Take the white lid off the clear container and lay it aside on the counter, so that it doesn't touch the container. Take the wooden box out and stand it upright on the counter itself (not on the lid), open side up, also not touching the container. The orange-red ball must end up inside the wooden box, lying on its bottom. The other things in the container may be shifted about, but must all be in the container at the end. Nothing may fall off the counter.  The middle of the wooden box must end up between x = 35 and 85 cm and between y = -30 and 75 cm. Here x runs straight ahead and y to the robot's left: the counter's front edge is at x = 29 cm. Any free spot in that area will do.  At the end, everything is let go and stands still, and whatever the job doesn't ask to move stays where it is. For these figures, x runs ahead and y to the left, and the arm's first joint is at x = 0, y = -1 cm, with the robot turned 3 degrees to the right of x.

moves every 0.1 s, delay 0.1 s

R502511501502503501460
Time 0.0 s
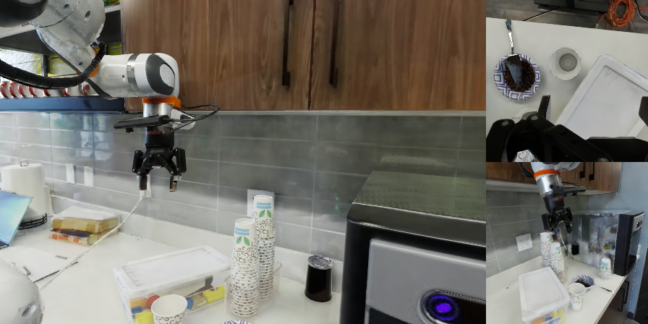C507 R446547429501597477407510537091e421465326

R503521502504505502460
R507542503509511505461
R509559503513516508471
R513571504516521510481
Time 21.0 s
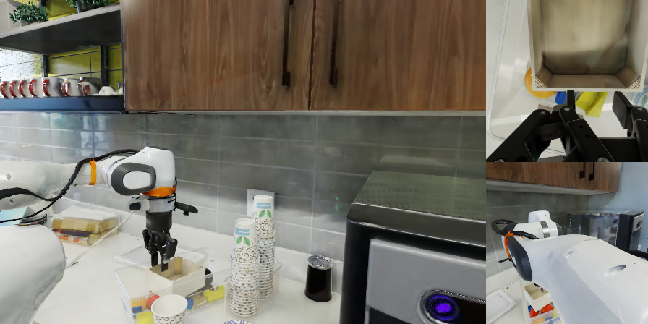C507 R440606452499600504579503439044e357538366

R496503500496502500500
R496504500496502500500
R497504500496502500500
R497504501496502499500
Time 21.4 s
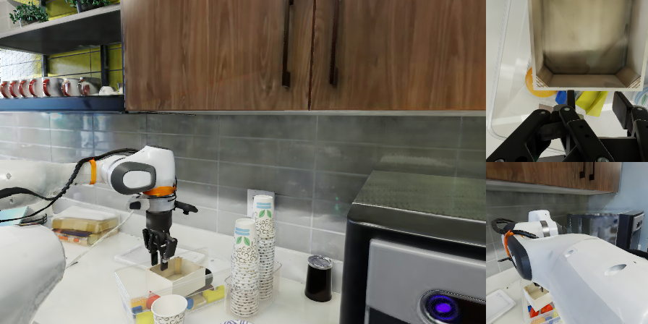C507 R440606452499600504579503439044e357538366

R497504501496502499500
R497504501496502499500
R497504501496502499500
R497504500496503499500
R499503500497502499500
R502503501498502499500e502505503
R505503501e503499503
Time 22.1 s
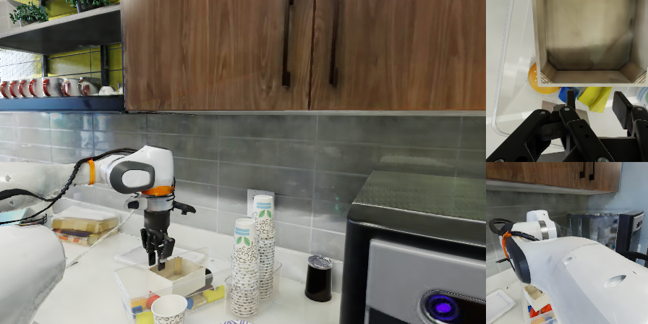C507 R438606452498600502578503438044e357540366

R503503501
R503502501
R502502501
R502502501
R502502502499493499500
R502502502499484499500
R503501502498468499500e505473501
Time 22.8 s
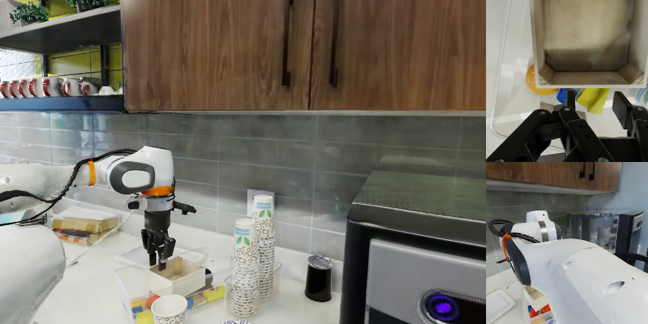C507 R438606452499600502579502439044e357541366

R504500501498457499500e506466501
R503499501498444500500
R499498501498436502500
R498497501498432502500
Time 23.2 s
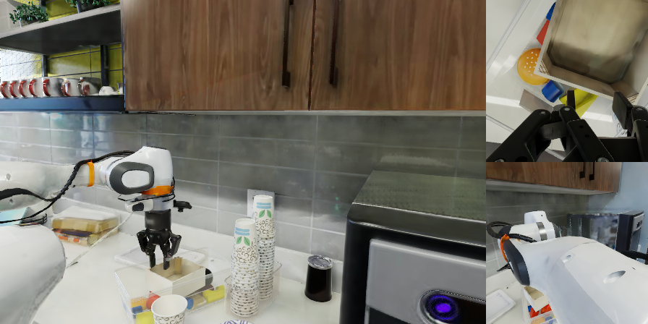C507 R440606452501600501597499478044e357538366

R499497501498431502500e509457498
R499498501498434501500e509457497
R497498501498437502500
R495498500498447502500
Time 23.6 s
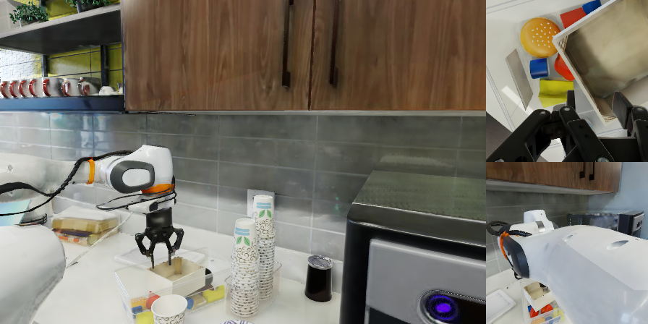C507 R441605453502600500590499543044e358532366

R495498500498455502500
R496500499498471501500
R496501498498482501500
R497502498498490501500e506479498
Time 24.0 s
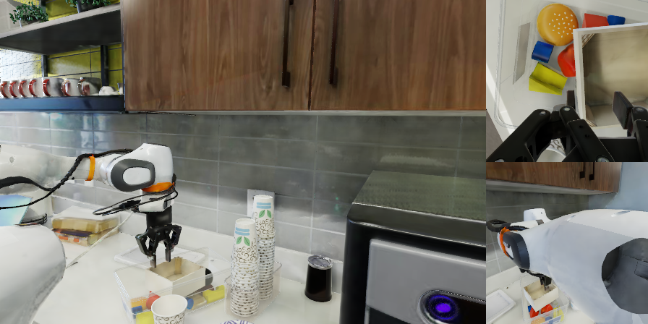C507 R441604454500600500567500575044e359528365

R498502498498494500500
R498502498498495500500
R498501498498496500500
R498501498499496500500
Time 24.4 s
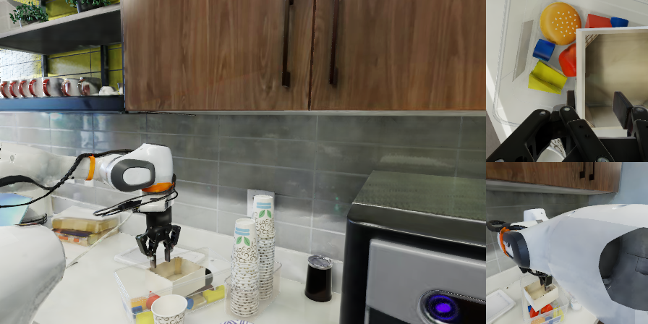C507 R440605454500600500564500577044e359526365

R498501499499497500500
R498502498499497500500
R498502498498497500500
R498502498498497501500
R498502498498497501500
R498502498498497500500
R498501498498497500500
R499501498498497500500
R499501498498497500500
R498501498499497500500
R498501498499497500500
R498501498499497500500
R498502498498497501500
R498502498498497501500
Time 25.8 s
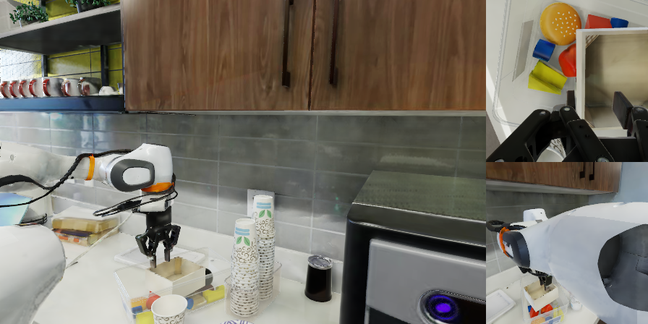C507 R440605454501600500563500577044e359526365

R498501498499497501500
hold
hold
hold
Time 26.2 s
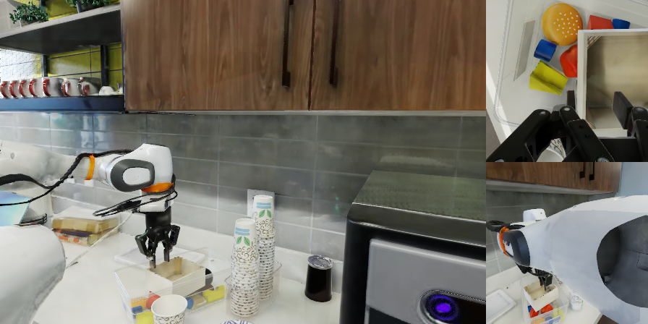C507 R440605454500600499563501578044e359525365

R500501498
hold
hold
hold
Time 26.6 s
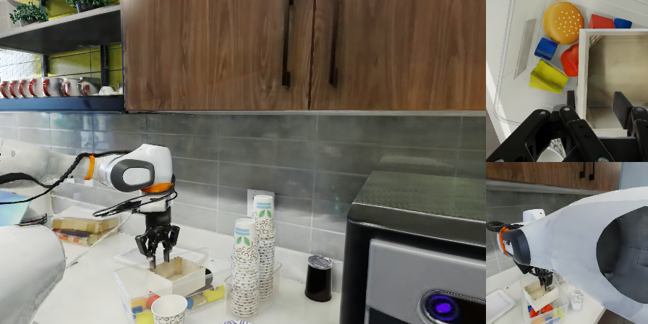C507 R440605453500600499561501579044e360523365

hold
hold
R502501500
R502501500
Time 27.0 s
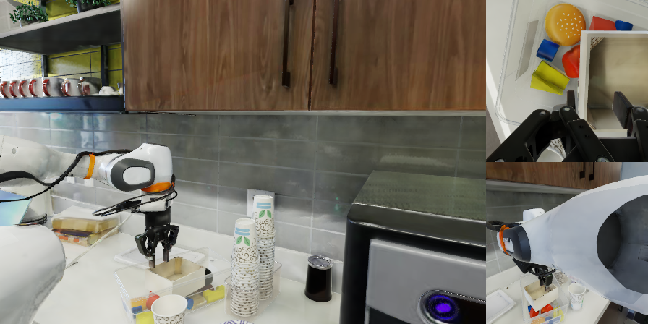C507 R439605453499600499561501579044e360522364

R502501500
R502501500
R502501500
R502501500e504489499
Re510475498
Re516462496
R496498500e521452494
R494497500501503503500e526447493
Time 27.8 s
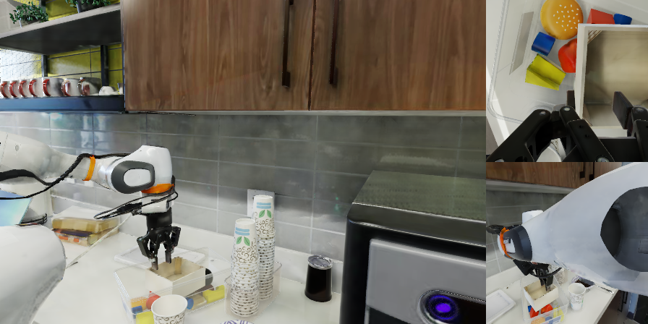C507 R442606453503600498559500581044e362517364

R493496500501503504500e530445492
R492497499501504505500e534446492
R492497498501504505500e537448492
R493498497501504505500e539450492
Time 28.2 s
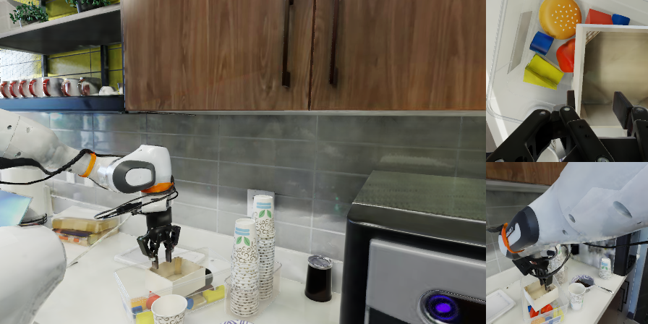C507 R442605454504600498559499581044e369505363

R494499497500504504500e541453491
R494499496500504504500e543456492
R494500496500504504500e545459491
R495500495500504504500e546462491
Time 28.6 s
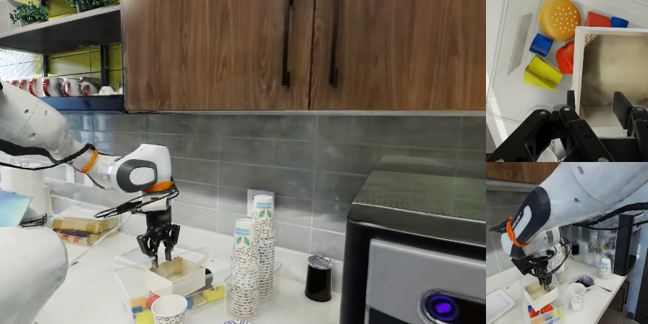C507 R441605455504600498558499581044e379493362

R496501493500504504500e548465491
R496501492500505504500e549467490
R497502491500505504500e550470490
R497503490499505503500e551474490
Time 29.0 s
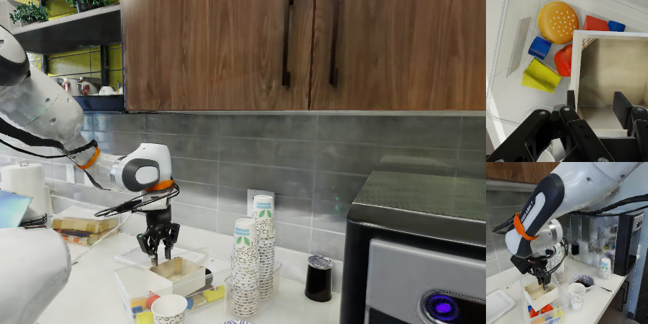C507 R441604456503600499558499582044e392484360

R498504489499505503500e552477490
R498504487498505503500e552480490
R499505486498505503500e551483490
R501507484497506502500e551487490
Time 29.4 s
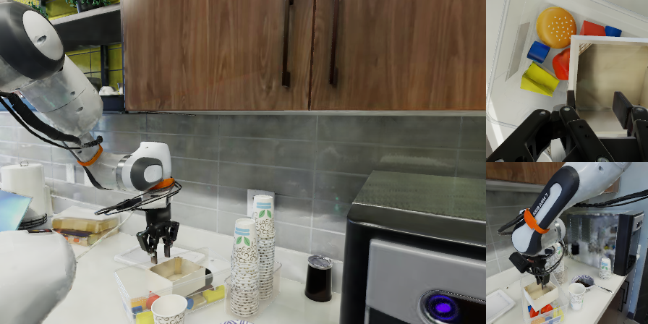C507 R440603458502600501557498582044e406478358

R502509483497506502500
R503512481496506501500
R502516479495505501500
R501521478494505500500
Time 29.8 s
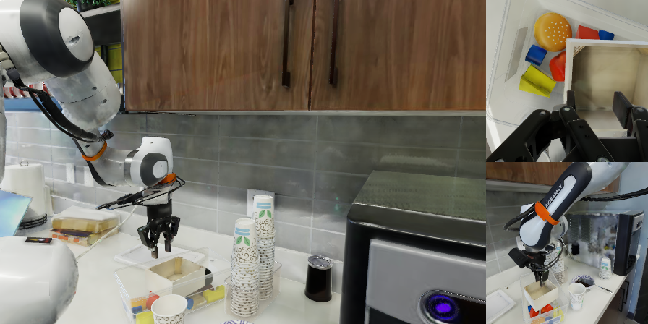C507 R440599459500600504558497582044e417474355

R501524478494505500500
R502525478493506500500
R504524478493506500500
R504523479493506500500
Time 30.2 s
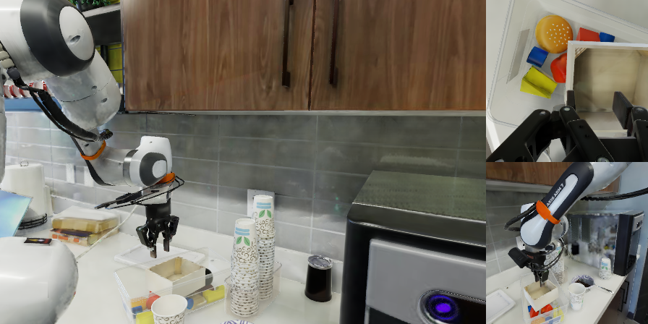C507 R439599459500600504557497582044e418474355

R504523479493505500500
R504523479493505500500
R504523479493505500500
R504523479493505500500
R504523479493505500500
R504521482494505500500
R503516488495504499500
R501509495497502499500
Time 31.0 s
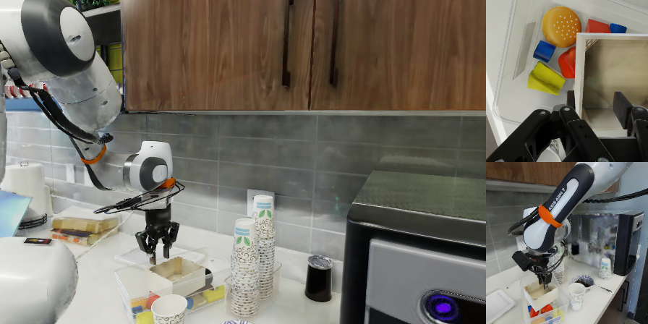C507 R440603454500600500560500580044e418474355

R500504498
R500502499
R501502500
R501502500
R501502500
R501502500
R501502500
R501502500
R501502500
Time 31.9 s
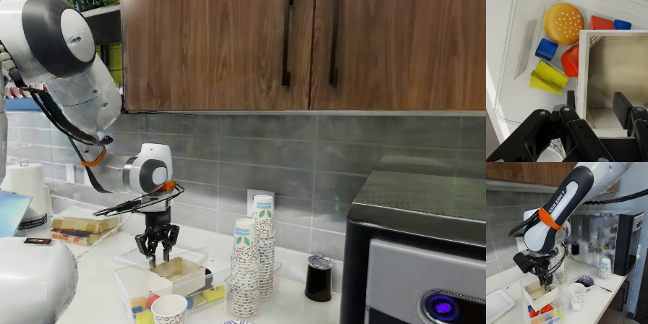C507 R440604453500600499561501579044e418475356

hold
hold
hold
R500498501
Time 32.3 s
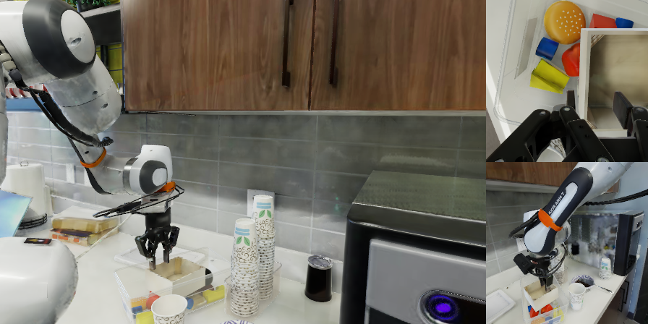C507 R440605453500600499561501579044e417475356

R500498501
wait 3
R500511501
R501523502
R501537501
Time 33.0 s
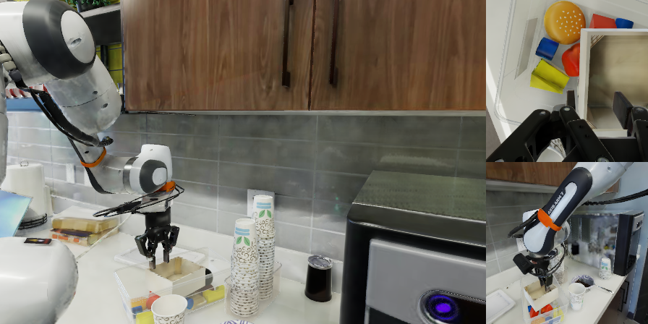C507 R440606453501600498561501579044e417476357

R500547503
R498546504
R498541503503499502500
R499526504503499503500
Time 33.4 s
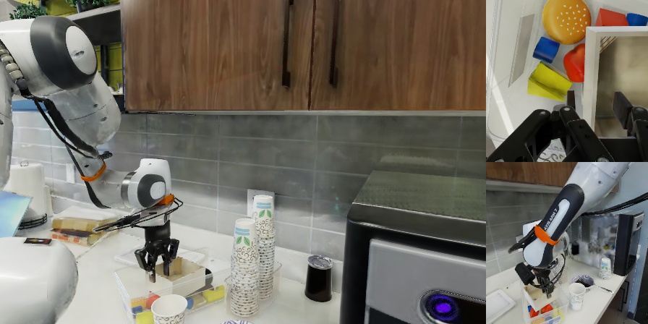C507 R440617452502600496562502578044e414479363

R500513504503499503500
R500504505504499503500
R499500506504499503500
R498500506504499503500
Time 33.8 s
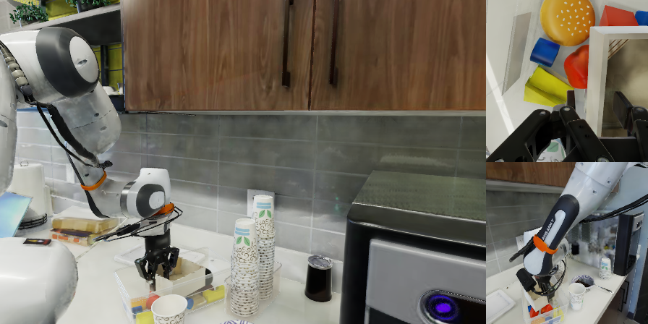C507 R441621452503600495562502578044e413482366

R498500505504499503500
R498501505504499503500
R498501504504499503500
R498501504503499503500
R498501504503499503500
R498501504503499503500
R498501504503499503500
R498501503503499503500
R498501503503499503500
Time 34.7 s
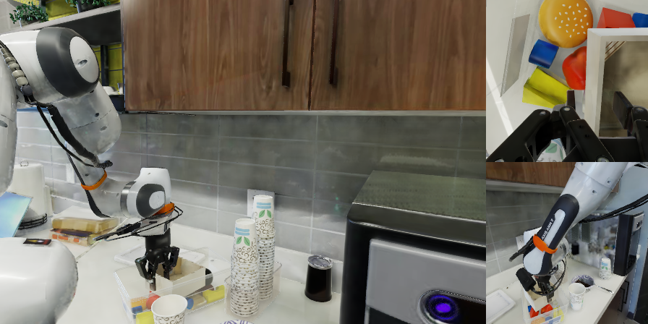C507 R440621452502600496562502578044e414482366

R499501501502499502500
hold
hold
hold
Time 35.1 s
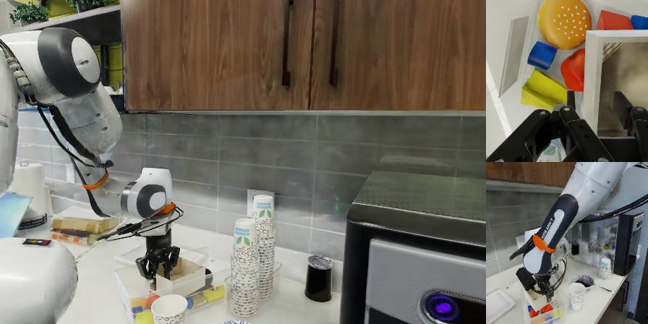C507 R440621453501600497562502579044e414482366

hold
hold
hold
hold
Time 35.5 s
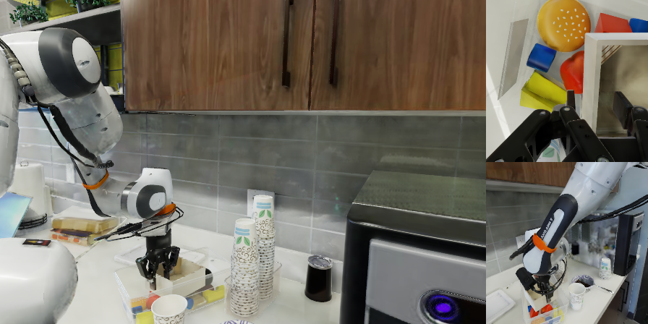C507 R440622453500600498561501579044e414482366

R499500498
R499500498
hold
R499499499500500500460
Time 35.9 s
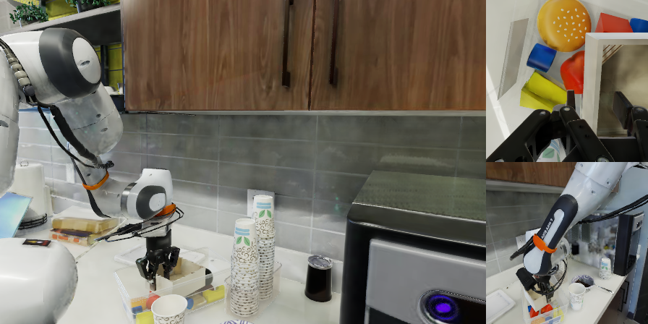C507 R440622453500600498561501579044e414482366

R499499499500500500460
R500499499500500500460
R500499499500500500470
R500499499500500500479
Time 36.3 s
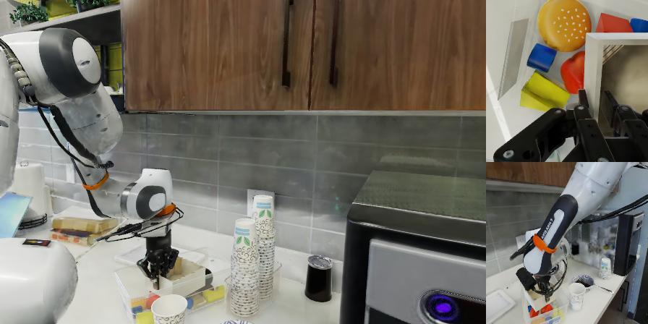C507 R440622453500600498561501579016e414482366

R500499499500500500488
R500499499500500500493
R500499499500500500493
R500499499500500500493
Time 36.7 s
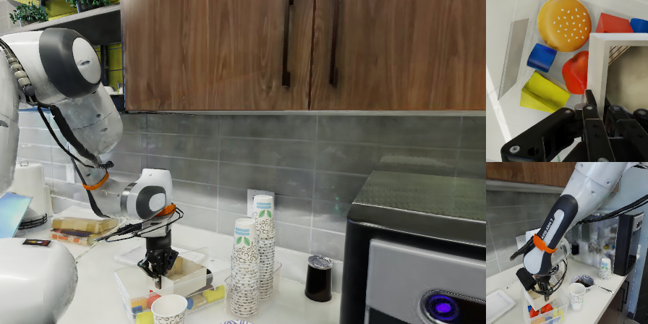C507 R440622453500600498561501579007e414482366

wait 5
R500487498
R500476498
R501454497
R501437495
R491424498
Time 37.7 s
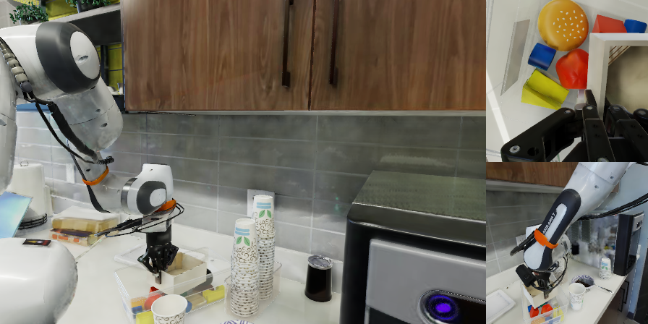C507 R440616454500600499561501580007e415479362

R479418502499500500493
R457439514499499499493
R440463524499498498493
R430486532498498496493
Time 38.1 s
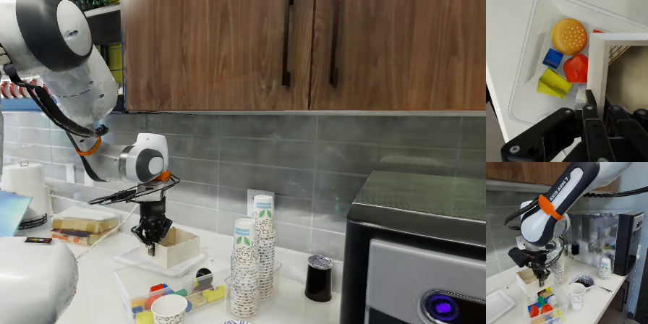C507 R432595455497600501558501581007e418473352

R426501538497497495493
R426507542497497494493
R427509546497498494493
R428513548498498495493
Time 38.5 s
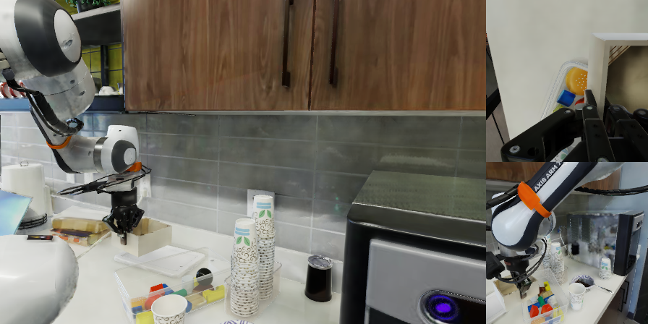C507 R408592463497600502553500585007e412475354

R427516549498498496493
R439538542498497496493
R452558536498497496493
R473577525498498496493
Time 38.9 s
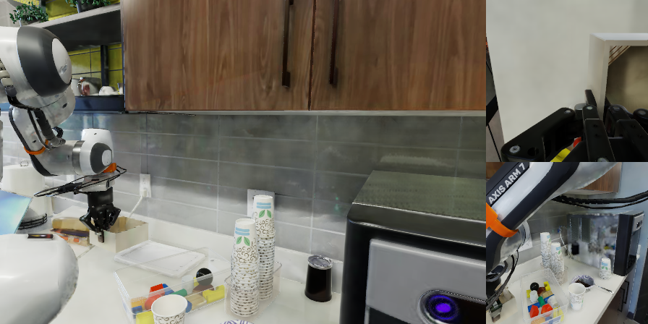C507 R387597473499600502548499588007e402482363

R488587520499498497493
R496582516
R499573514
R499555514
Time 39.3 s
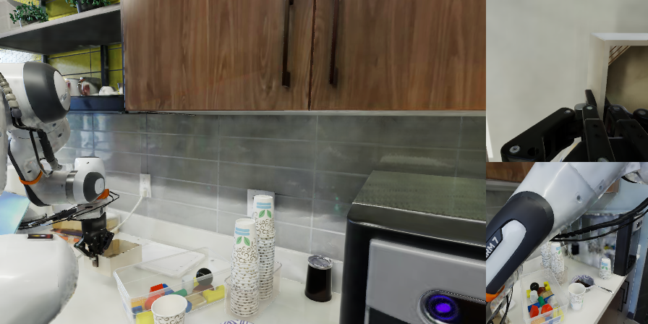C507 R383620475501600501546499589007e396493373

R497542513
R496529512
R495521511
R495517510
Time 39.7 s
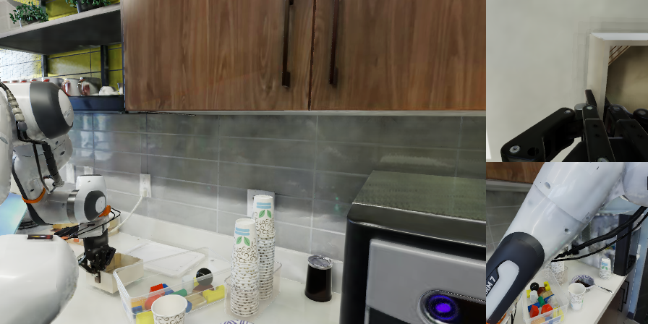C507 R383632476502600501546498589007e394499377

R496516510
R496514509
R497512509
R496510509
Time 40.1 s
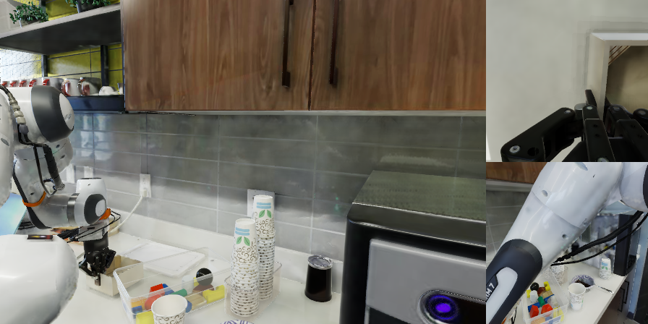C507 R383634476502600501546498589007e393501378

R496509509
R496508508
R496508508
R496508508
R496508508
R497509507
R497509507
R497509507
R496509507
R496508507
R496508507
R496508507
R497508507
R497508507
R497508507
R498507506
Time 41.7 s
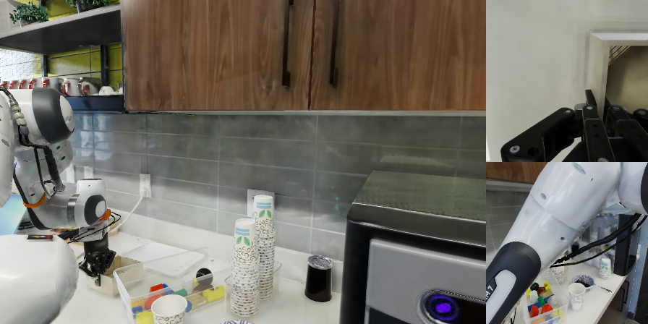C507 R383635477502600501546498589007e393502379

R498506506
R498505505
R498505505
R498505504
R498505504
R498505504
R498501503500500500540
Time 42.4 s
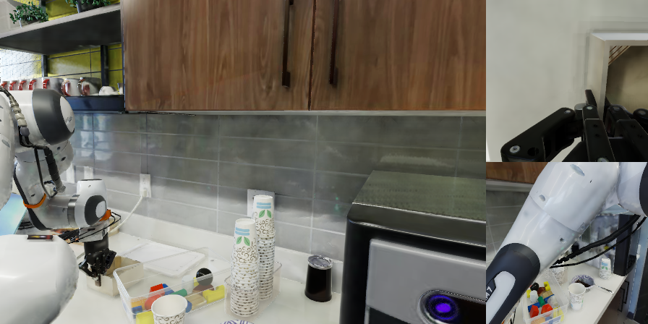C507 R383635477502600501546498589007e393502379

R498497503500500500540
R498481502499503501540
R499467500498506501540
R502443495497511502539
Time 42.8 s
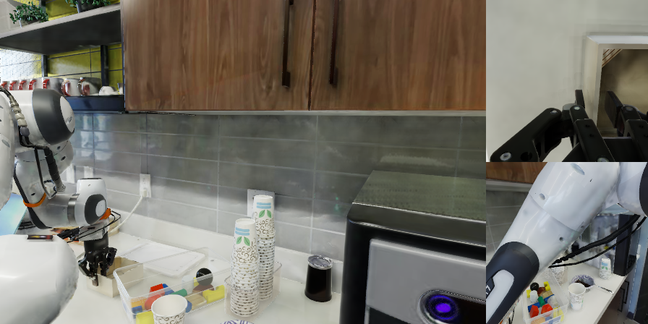C507 R382633479501600502546498589032e394501379

R505424490495516502530
R522421480494520503522
R538426471493523504512
R558451460493523504500
